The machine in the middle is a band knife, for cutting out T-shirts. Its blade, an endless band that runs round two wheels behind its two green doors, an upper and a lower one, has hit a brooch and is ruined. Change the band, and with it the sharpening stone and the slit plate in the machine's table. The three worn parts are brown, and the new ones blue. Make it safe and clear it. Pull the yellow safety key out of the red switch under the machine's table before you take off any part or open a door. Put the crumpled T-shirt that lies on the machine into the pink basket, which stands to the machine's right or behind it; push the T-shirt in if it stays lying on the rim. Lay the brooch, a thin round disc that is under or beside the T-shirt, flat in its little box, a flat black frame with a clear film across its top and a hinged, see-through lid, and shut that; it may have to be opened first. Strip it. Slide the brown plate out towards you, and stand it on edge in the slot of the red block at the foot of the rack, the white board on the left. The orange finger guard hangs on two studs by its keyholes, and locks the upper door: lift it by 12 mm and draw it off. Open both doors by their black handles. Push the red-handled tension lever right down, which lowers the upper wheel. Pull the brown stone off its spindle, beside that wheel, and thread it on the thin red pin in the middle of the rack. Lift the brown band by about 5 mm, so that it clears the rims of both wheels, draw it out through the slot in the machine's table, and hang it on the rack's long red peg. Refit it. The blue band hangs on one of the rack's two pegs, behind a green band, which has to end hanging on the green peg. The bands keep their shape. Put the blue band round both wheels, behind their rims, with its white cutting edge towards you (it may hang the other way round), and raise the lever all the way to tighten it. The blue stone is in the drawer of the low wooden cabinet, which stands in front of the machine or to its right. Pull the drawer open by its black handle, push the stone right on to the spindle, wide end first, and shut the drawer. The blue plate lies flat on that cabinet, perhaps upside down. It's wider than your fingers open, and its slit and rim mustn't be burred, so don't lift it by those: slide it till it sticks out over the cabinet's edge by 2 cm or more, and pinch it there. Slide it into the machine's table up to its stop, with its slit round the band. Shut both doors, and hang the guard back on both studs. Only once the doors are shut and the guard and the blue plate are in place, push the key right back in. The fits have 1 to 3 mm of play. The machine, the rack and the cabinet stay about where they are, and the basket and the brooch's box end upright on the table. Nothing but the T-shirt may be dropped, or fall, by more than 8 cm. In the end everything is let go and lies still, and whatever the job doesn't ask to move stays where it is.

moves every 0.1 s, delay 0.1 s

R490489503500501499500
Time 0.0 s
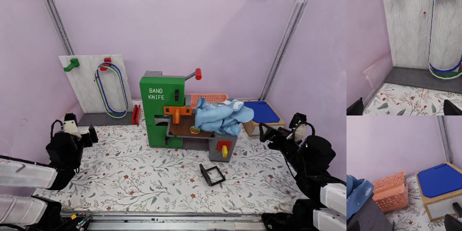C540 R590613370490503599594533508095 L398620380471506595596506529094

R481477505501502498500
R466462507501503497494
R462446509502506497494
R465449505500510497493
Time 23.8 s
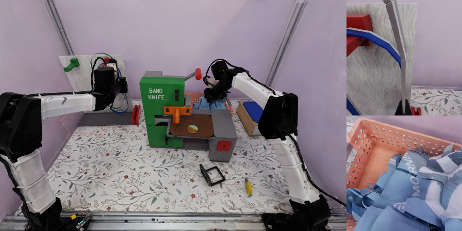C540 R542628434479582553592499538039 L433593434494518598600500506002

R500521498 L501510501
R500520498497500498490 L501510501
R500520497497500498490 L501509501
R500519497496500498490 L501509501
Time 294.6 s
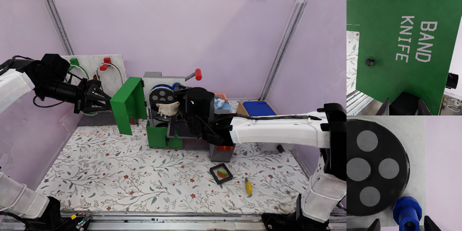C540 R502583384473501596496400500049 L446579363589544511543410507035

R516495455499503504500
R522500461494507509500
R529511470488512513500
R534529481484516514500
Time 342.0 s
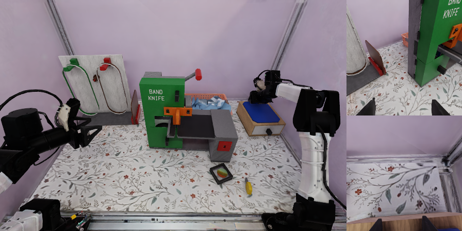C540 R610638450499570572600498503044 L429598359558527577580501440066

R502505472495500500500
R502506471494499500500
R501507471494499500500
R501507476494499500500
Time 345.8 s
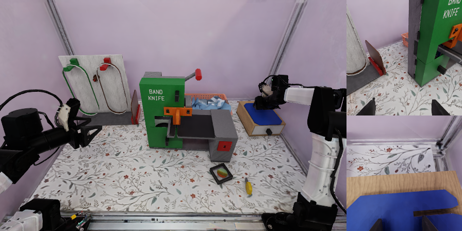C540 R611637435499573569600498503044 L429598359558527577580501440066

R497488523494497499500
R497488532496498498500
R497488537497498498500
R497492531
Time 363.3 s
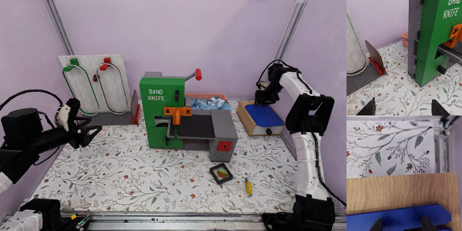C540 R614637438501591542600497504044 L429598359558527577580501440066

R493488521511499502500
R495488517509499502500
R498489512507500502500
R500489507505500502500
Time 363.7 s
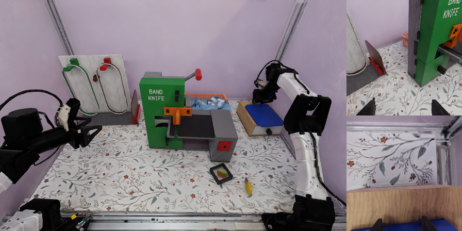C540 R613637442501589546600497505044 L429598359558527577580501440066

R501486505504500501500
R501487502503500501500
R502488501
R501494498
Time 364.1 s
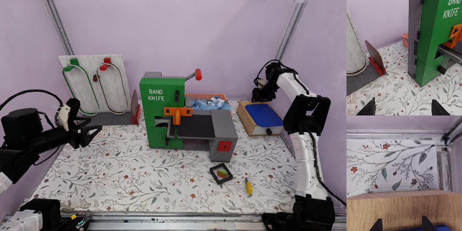C540 R612636444499587550600498505044 L429598359558527577580501440066

R502495498
R502495498
R502495498
R501499497
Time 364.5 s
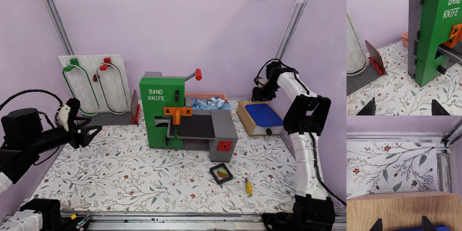C540 R612635444499586551600498505044 L429598359558527577580501440066

R500502496
R500501497
R500501498
R500501498
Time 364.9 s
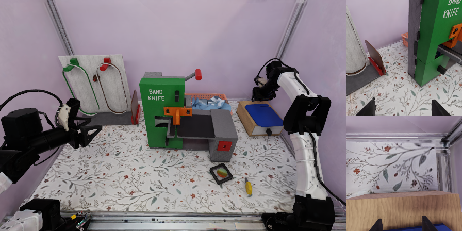C540 R612635444499586550600498505044 L429598359558527577580501440066

hold
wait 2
R501504500
R501507500
R501510500
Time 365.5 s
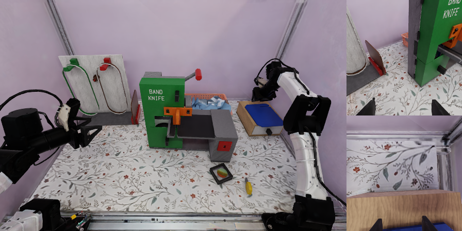C540 R612636443499587549600499505044 L429598359558527577580501440066

R501506503501500499500
R500503502
R500506501499500499500
R501510500
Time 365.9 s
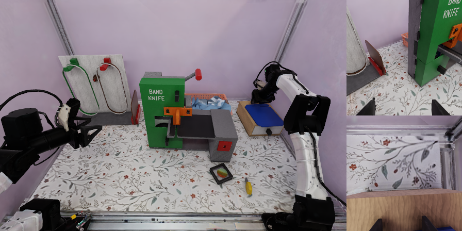C540 R612639443499588548600499505044 L429598359558527577580501440066

R502514500497500499500
R502513500
R502513500
R502513500
R502513500
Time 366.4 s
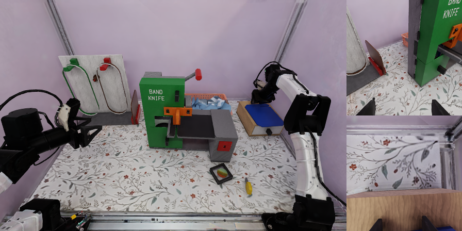C540 R612639443499588548600499505044 L429598359558527577580501440066

R503514497497500499500
R503514494496500499500
R503514492495500499500
R503514489494500499500
R503515486493500499500
R503515484493500499500
R503516481492500499500
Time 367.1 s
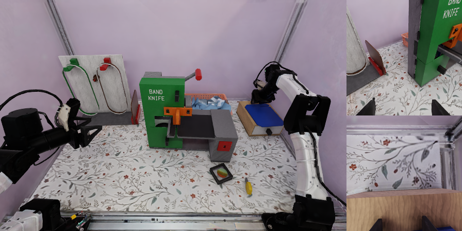C540 R612639443499588548600499505044 L429598359558527577580501440066

R503516478491500499500
R503516476489500500500
R503516474488500500500
R503516472488500500500
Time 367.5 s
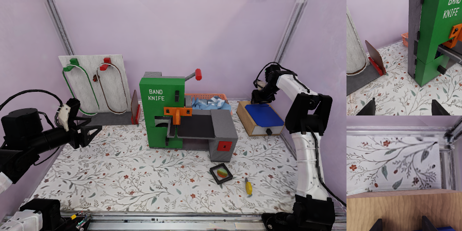C540 R612639443499587550600498505044 L429598359558527577580501440066

R503516469487500500500
R503517467486500500500
R503517466485501500500
R504517468486501500500
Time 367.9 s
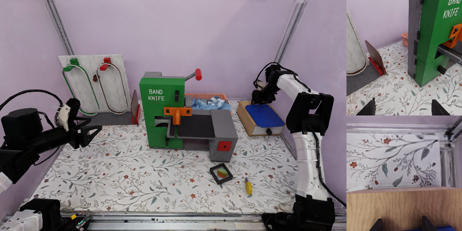C540 R612639442499587549600498506044 L429598359558527577580501440066

R504517469486501500500
R504518469486501500500
R504518471487501500500
R504518472487501500500
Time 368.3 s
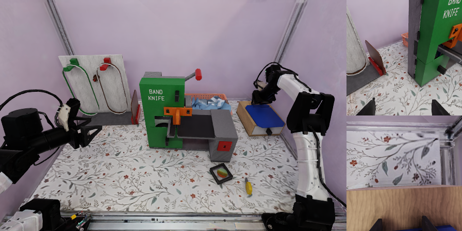C540 R612639441499588548600498506044 L429598359558527577580501440066

R504517472487501500500
R504518474487501500500
R503518476488501500500
R503517479489501500500
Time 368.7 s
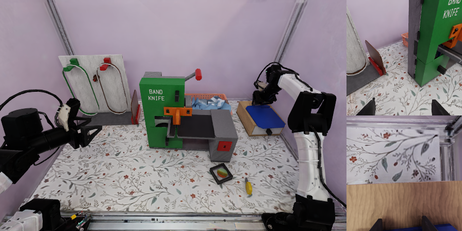C540 R612638439499588547600498506044 L429598359558527577580501440066

R502517481490501500500
R502517484490501500500
R502517484491501500500
R501517485491501500500
R501517485491501500500
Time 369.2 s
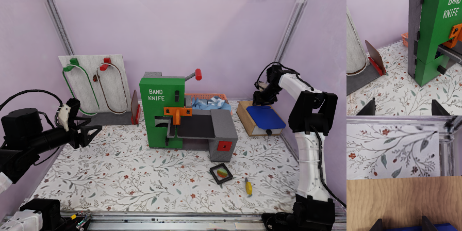C540 R612638438499589545600498506044 L429598359558527577580501440066

R501517485491501500500
R501517486491501500500
R501517486491501500500
R501517486491501500500
R501517486491501500500
R501517486491501500500
R501517486491501500500
R501517486491501500500
R500500500500500500500
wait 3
R500504500
R500508500
R500510498
R500512496498500500500
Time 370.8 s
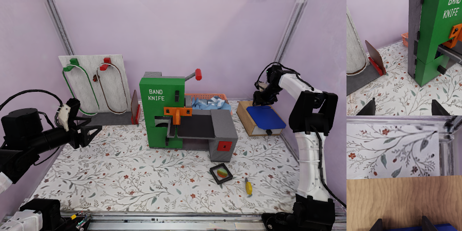C540 R612638438499589546600498506044 L429598359558527577580501440066

R500511493496500500500
R500512490494500500500
R500512488493500500500
R500512485492500500500
R500513482491500500500
R500513479490500500500
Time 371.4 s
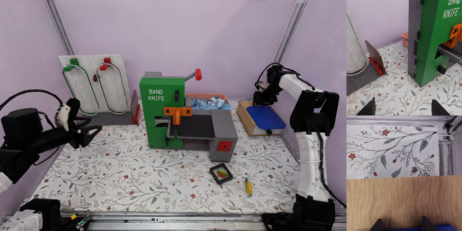C540 R612638438499589547600498506044 L429598359558527577580501440066

R500513481490500500500
R500513483491500500500
R500513486492500500500
R500513487492500500500
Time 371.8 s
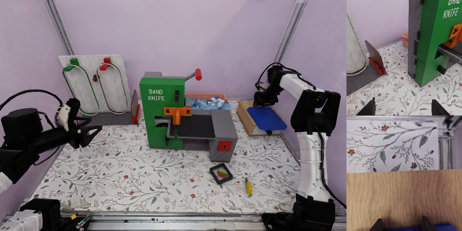C540 R613638436499589545600498506044 L429598359558527577580501440066

R499513487492500500500
R500513487493500500500
R500513487493500500500
R500513487492500500500
R499513488493500500500
R499513489493500500500
R499513489493500500500
R499513489493500500500
R499513489493500500500
R499513489493500500500
R499513489493500500500
R499513489493500500500
R499513489493500500500
R499513489493500500500
R499510493495500501500
R499507496497500501500
R499505500498500501500
R499502503500500501500
R499498506503500501500
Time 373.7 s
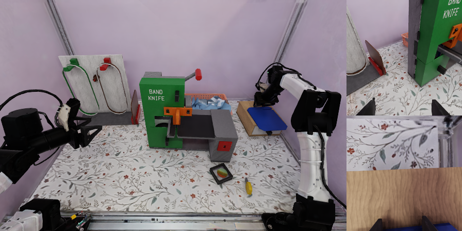C540 R613638435499590544600498506044 L429598359558527577580501440066

R499494509506500501500
R499487509510500501500
R499479509514500502500
R499471505519500502500
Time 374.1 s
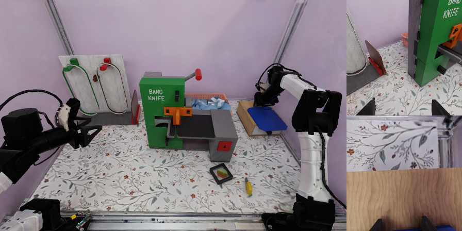C540 R613639435500589546600498505044 L429598359558527577580501440066

R498465504524500502500
R498460507527499501500
R497457512529499501500
R497459521526499501500
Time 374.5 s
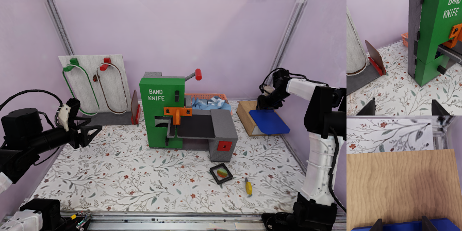C540 R614638428500585552600498504044 L429598359558527577580501440066

R496459528524498501500
R495460531521498501500
R495460531520498500500
R495460531520498500500
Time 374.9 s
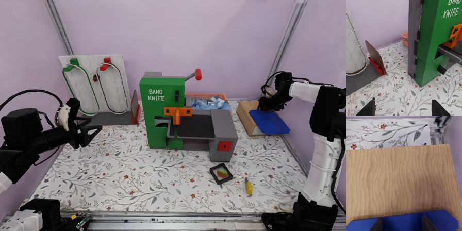C540 R614637426500583556600498503044 L429598359558527577580501440066

R495460530519498500500
R495460529519498500500
R496462527518498500500
R498464525516498499500
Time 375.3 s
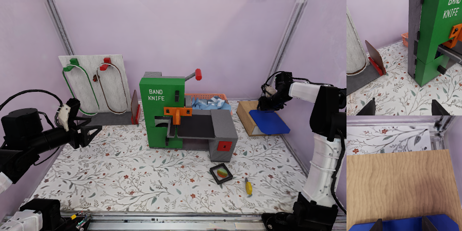C540 R614636428499581559600499503044 L429598359558527577580501440066

R499467521514499499500
R500474517511499498500
R501481513508499499500
R500489509505499499500
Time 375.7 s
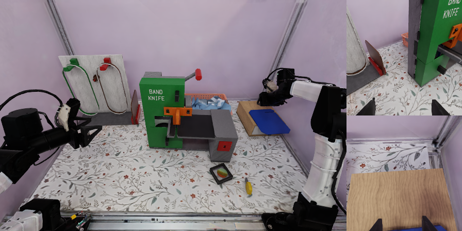C540 R613631432498575566600499504044 L429598359558527577580501440066

R500496504
hold
R500504499
R500504498
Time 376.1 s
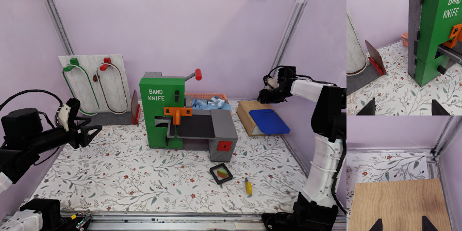C540 R614627435498571570600499504044 L429598359558527577580501440066

R500504498
R500504498
R500504498
R500504498
R500504498
R500504499
R500504499
R495499491501499494505
R491494483502497489505
R487487472505496482510
R486477468509494477507
R488469468512494473509
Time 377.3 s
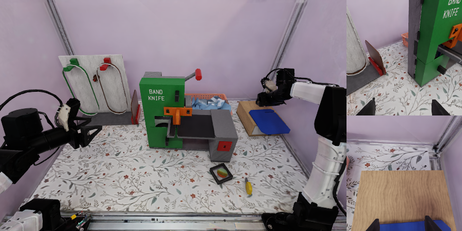C540 R610627428500572570599491508052 L429598359558527577580501440066

R492468469513495471505
R495474470512496470505
R496481470510497470500
R500489470508499469500
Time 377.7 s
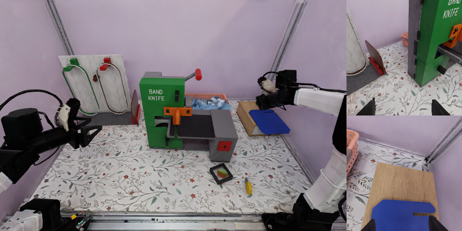C540 R605619417510562578593467515060 L429598359558527577580501440066

R502493470506500468500
R505497469505502468506
R506498469504503468506
R507498468503503468507
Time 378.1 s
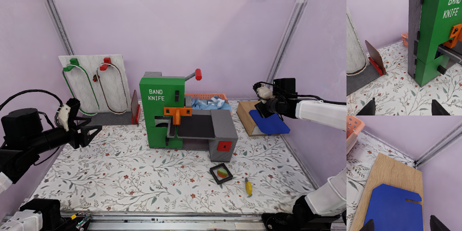C540 R603617406521553582580442517064 L429598359558527577580501440066

R507498468503504467500
R507497467503504467506
R506498466503505468500
R507498466503505468500
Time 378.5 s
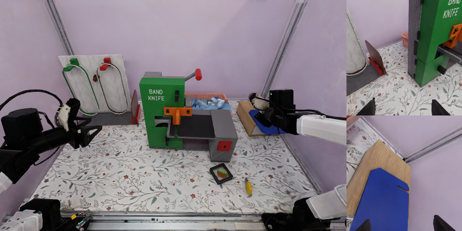C540 R602617396533543584559421518071 L429598359558527577580501440066

R507497466503505468500
R507497465503505468500
R507497465503505468500
R507504465503506469500
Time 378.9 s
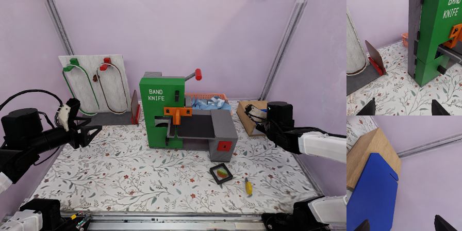C540 R602617386541530586534407517073 L429598359558527577580501440066

R508512467502507470500
R509522471500508473500
R509526476500509476500
R509518484501509484500
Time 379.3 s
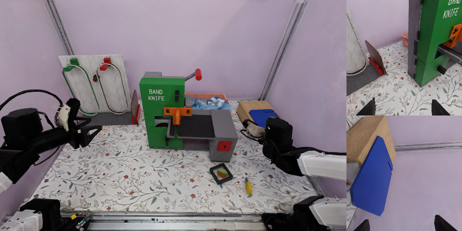C540 R602622377547518586507402516073 L429598359558527577580501440066

R509508490502508490500
R509496494504507496500
R508503495504506498500
R508517496501505499500
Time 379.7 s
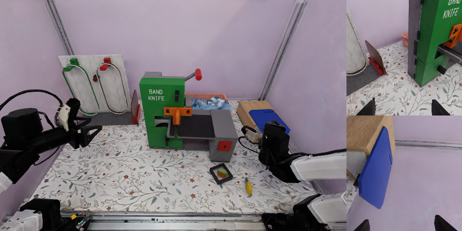C540 R603625375551512585497401516073 L429598359558527577580501440066

R508520495500505499500
R508523495499504499500
R508518494501504499500
R508518495501504499500
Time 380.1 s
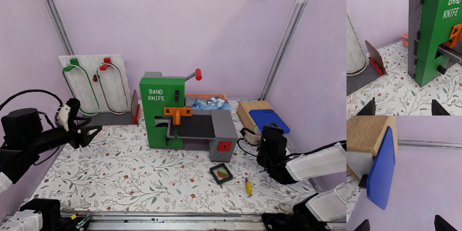C540 R603628375552512585497401516073 L429598359558527577580501440066

R507517494500504499500
R507513494500504500500
R507511494501504500500
R508514494500504500500
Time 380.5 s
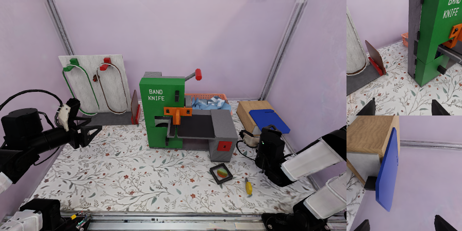C540 R603631376552510585496401514073 L429598359558527577580501440066

R509518493499504499500
R509518493499504499500
R508513493499504500500
R508509493499504500500
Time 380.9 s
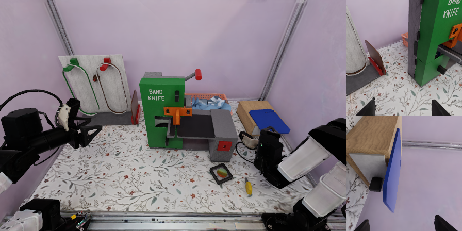C540 R603635376552511585496401515073 L429598359558527577580501440066

R508506493500504500500
R508506492500504500500
R508506492500504500500
R508508492498504499500
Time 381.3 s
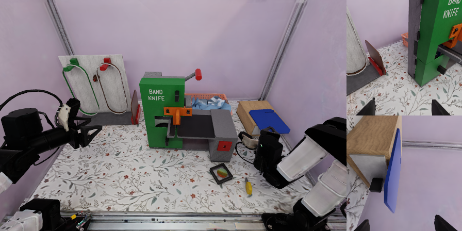C540 R603635376552510585497401513073 L429598359558527577580501440066

R507508493498504499500
R506506495499503500500
R504503497
R502501499
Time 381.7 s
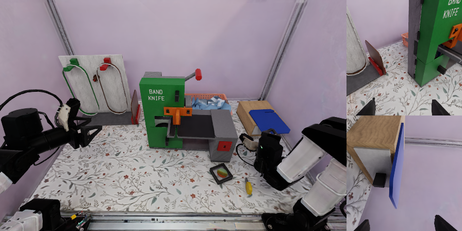C540 R604637374554511584496401515073 L429598359558527577580501440066

hold
hold
hold
hold
